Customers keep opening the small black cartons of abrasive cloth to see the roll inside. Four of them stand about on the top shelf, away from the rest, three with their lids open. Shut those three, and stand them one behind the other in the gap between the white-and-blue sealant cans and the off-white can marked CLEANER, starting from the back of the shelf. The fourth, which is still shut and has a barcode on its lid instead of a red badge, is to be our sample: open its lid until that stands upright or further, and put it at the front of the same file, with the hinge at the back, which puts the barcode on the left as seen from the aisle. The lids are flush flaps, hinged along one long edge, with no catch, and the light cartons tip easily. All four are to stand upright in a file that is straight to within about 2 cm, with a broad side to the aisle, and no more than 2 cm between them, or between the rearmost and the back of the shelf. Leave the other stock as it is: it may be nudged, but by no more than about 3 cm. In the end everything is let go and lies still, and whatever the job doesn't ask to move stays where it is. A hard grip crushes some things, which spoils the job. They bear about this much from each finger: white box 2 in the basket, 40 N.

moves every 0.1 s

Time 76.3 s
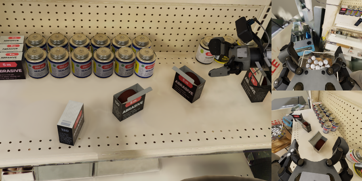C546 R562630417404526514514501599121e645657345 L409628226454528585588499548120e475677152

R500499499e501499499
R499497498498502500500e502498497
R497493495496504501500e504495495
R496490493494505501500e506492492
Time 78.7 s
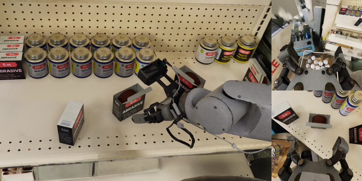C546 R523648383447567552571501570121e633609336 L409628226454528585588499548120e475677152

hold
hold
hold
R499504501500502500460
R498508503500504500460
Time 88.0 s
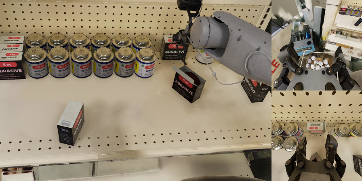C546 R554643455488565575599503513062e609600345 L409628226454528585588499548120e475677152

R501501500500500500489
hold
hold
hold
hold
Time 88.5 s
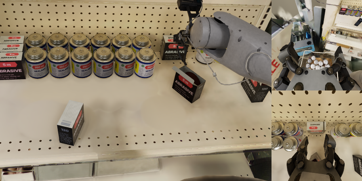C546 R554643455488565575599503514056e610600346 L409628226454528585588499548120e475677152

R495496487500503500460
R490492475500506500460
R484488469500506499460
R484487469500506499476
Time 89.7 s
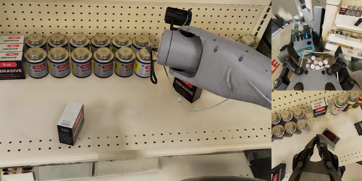C546 R541638422510567574599504484000e592585324 L409628226454528585588499548120e475677152

R499515479501507498500e470491472
R501519481501508498500
R502523484500507498500
R501522487499505498500e474498481
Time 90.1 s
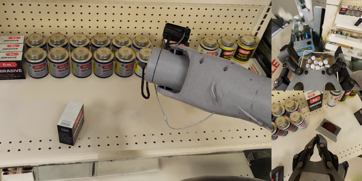C546 R541646414518567572596503473000e584583316 L409628226454528585588499548120e475677152

R501519489500504498500e470499477
R503508495501502498500
R502507496500502499500
R501509495e477502483
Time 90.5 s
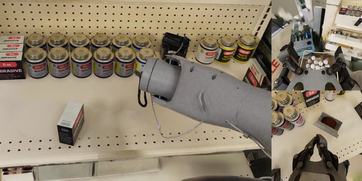C546 R542651411521567571595502470000e576582311 L409628226454528585588499548120e475677152

R500509495500502499500e473503479
R503505496501503498500
R501505497
R501506497
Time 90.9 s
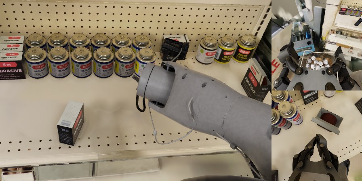C546 R542653410523567570595502467000e570583306 L409628226454528585588499548120e475677152

R501506497500501499500e487503492
R500506497e486504491
R500503498501501499500
R500502499
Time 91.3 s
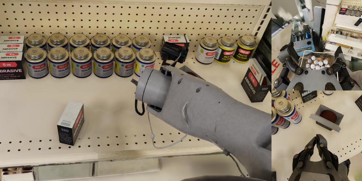C546 R542655408525567570594501466000e566584304 L409628226454528585588499548120e475677152

hold
hold
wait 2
R505502505
R510504509
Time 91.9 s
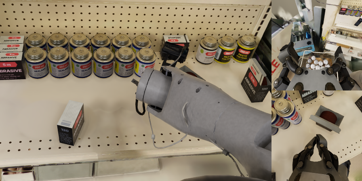C546 R543656410524566571594501466000e566584304 L409628226454528585588499548120e475677152

R513495510
R511485510
R512481512
R514484512
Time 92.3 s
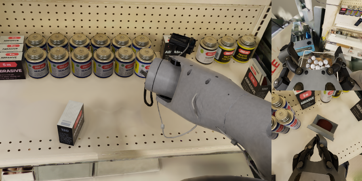C546 R548651414525566571594500467000e570583306 L409628226454528585588499548120e475677152

R518487513e503499500
R519488513e501500499
R523485517
R524485520
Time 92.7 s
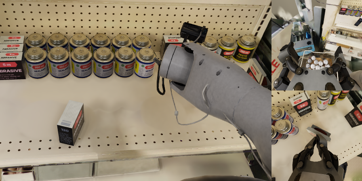C546 R556645420525566571594500467000e572583308 L409628226454528585588499548120e475677152

R522493522
R518501523e498502514
R508513516e490504513
R501518510
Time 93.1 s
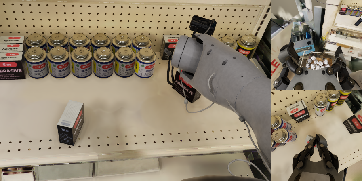C546 R562646428525566571594502466000e572583313 L409628226454528585588499548120e475677152

R497513504
R499509501
R499507501
R500499501499500500540
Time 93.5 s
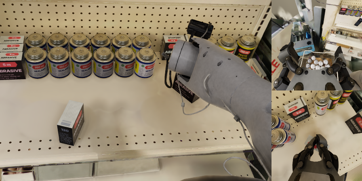C546 R561649429525566571594501466005e570584315 L409628226454528585588499548120e475677152

R500489500499500500540e495500496
R501489498497507503540e488503500
R501494496494514505540
R500498496493516505540
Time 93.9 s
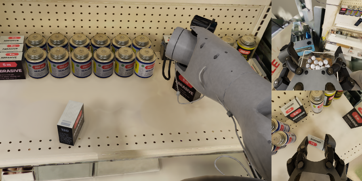C546 R562647427530572562589503454063e566586316 L409628226454528585588499548120e475677152

R500498497493516505540
R501499497492516505540e475513514
R500499498493516505534e474515515
R502497498494516504519
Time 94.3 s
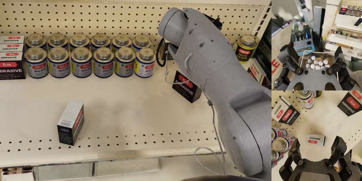C546 R562646425537582545575503434115e558590322 L409628226454528585588499548120e475677152

R500498497493516505506
R502498499496510502500e468521509
R502497503501503498500
hold
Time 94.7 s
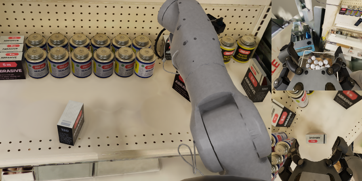C546 R562646424539585536566502425118e549596325 L409628226454528585588499548120e475677152

hold
hold
hold
R497511497
R495522495
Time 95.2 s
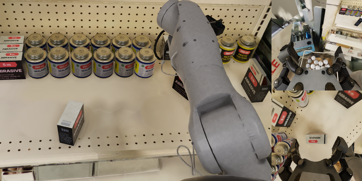C546 R562649424538585537566503425118e548597324 L409628226454528585588499548120e475677152

R493529492
R494526493e479514493
R496517495e481514495
R499512496
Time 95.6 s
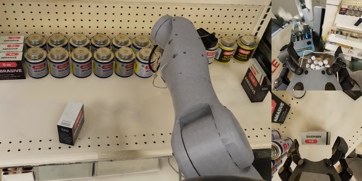C546 R559658422538585537567502425118e542601322 L409628226454528585588499548120e475677152

R498513497
R497513497
R498507498499500499460
R499503499499500499460
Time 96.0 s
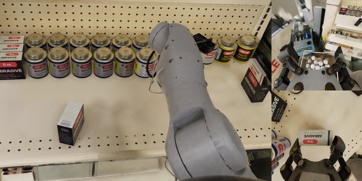C546 R559661421539584536567501425103e540602321 L409628226454528585588499548120e475677152

R500501500500500500460e494505499
R500500499500500500460e494506499
R500492499500500500460
R500483500500500500460
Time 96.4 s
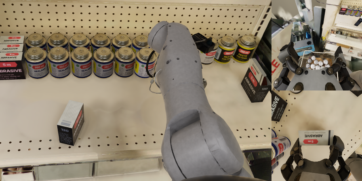C546 R559659421539585536567501426101e539603321 L409628226454528585588499548120e475677152

R500486501
R500494501
hold
hold
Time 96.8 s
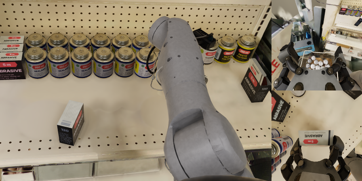C546 R558657421539584537567501426101e540603321 L409628226454528585588499548120e475677152

hold
hold
hold
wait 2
R500500507500492500490
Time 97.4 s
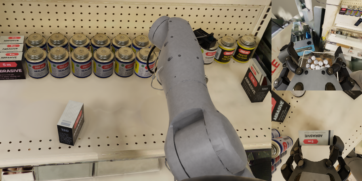C546 R558657422538584538569501427101e540602321 L409628226454528585588499548120e475677152

R499501513499485500490
R499501515499483501490
R498501515499482501490
R499501515500482500490
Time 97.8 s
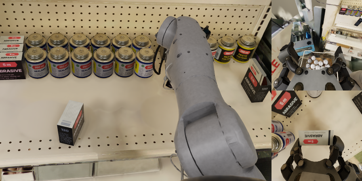C546 R557657428527585546585501448101e544599322 L409628226454528585588499548120e475677152

R499501515500482501490
R499501515499483501490e523487508
R500501515500483501490e525487510
R496501515500482502490
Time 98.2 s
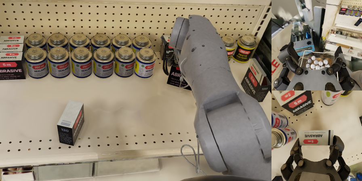C546 R557657435514585551596501472101e552595325 L409628226454528585588499548120e475677152

R498501515499482501490
R498501516499482501490
R499501516499483501490
R498502516500483501490
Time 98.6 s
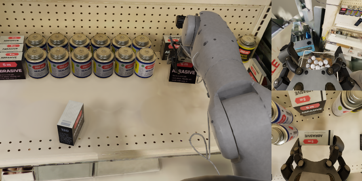C546 R556657441500585552600501499101e558594331 L409628226454528585588499548120e475677152

R498502517500484501490
R498504523500490501490
R497507528500495500490
R496510526e510514527
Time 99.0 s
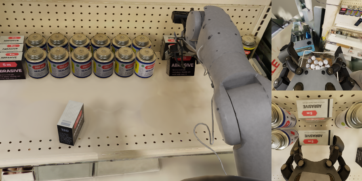C546 R555658450493585552599501512101e562597339 L409628226454528585588499548120e475677152

R497511522e509514524
R497508512
R499508503
R499507499498500500514
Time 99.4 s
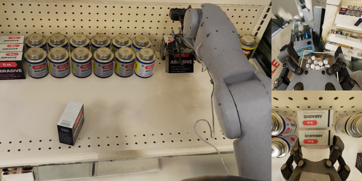C546 R554659455493585553599501512101e564600344 L409628226454528585588499548120e475677152

R499507498498500500510
R500507498498500500508
R500502499
R501483487
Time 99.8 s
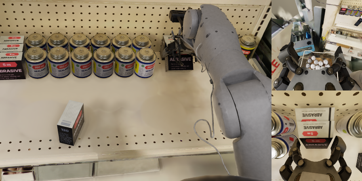C546 R555660454493586551599501512110e564599343 L409628226454528585588499548120e475677152

R502464475
R502449471502500500460
R503449470502500500460
R502469482501500500460
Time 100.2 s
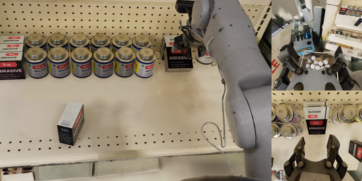C546 R555644443493586551599502512072e565592333 L409628226454528585588499548120e475677152

R501488495501500500477e506495494
R501500500500500500489e505498500
hold
hold
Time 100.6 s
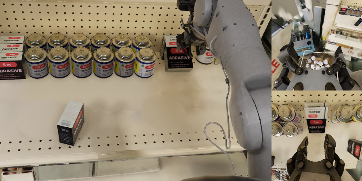C546 R556642442493586551599501512056e566591332 L409628226454528585588499548120e475677152

hold
hold
R500506503499500500540
R499513506497499500540
R499518508496499500540
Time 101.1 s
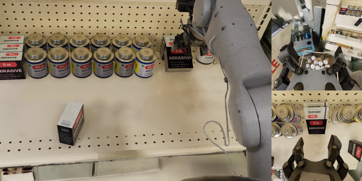C546 R556645444492587549599502512093e567593335 L409628226454528585588499548120e475677152

R500518508496500499522
R500518508496500499510
R499518508496499500500
R500519509496499500500
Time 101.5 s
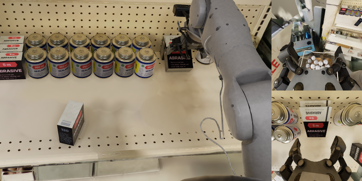C546 R556652447493589545599502513109e566596341 L409628226454528585588499548120e475677152

R500519509497500499500
R499522510
R498523510
R499518508
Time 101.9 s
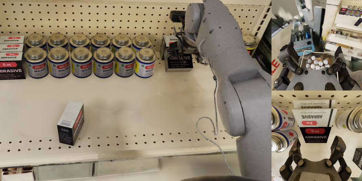C546 R555660451493590543599501513109e566600346 L409628226454528585588499548120e475677152

R499514506
R499512506
R499512505e505504507
R499509503e505503505
